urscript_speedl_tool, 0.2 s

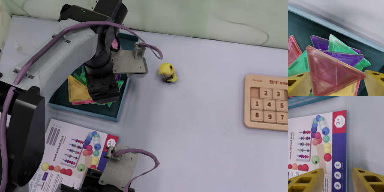R -82 758 108, -16 82 55, 92 32 -22, 33. L -90 770 327, 3 100 0, 21 -1 -98, 62. Camera 817, 0 94 35, 100 0 0

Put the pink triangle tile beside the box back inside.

speedl(in_tool([0.000, 0.000, 0.000, 0.00, 0.00, 0.00]), a=5) # right
rq_move(163) # right
speedl(in_tool([-0.005, 0.001, 0.023, 0.00, 0.00, 0.00]), a=5) # left
rq_move(95) # left
